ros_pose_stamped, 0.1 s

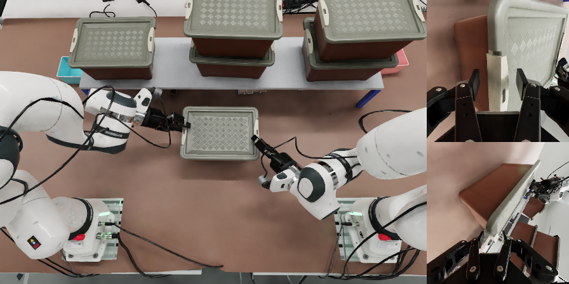R 274 -114 127, 78 51 -37, 2 57 82, 50. L 329 165 124, -2 -77 -64, -2 -64 77, 50. Camera -43 32 1036, 32 2 -95, 0 -100 -3
right_pose: {position: {x: 0.2742, y: -0.1141, z: 0.1267}, orientation: {x: 0.209, y: 0.800, z: 0.416, w: 0.378}}
right_gripper: {position: 0.0495}
left_pose: {position: {x: 0.3295, y: 0.1648, z: 0.1245}, orientation: {x: 0.906, y: -0.012, z: -0.006, w: 0.423}}
left_gripper: {position: 0.0502}

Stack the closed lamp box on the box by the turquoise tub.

right_pose: {position: {x: 0.2725, y: -0.1153, z: 0.1299}, orientation: {x: 0.209, y: 0.799, z: 0.417, w: 0.380}}
right_gripper: {position: 0.0500}
left_pose: {position: {x: 0.3277, y: 0.1657, z: 0.1266}, orientation: {x: 0.906, y: -0.012, z: -0.006, w: 0.423}}
left_gripper: {position: 0.0500}
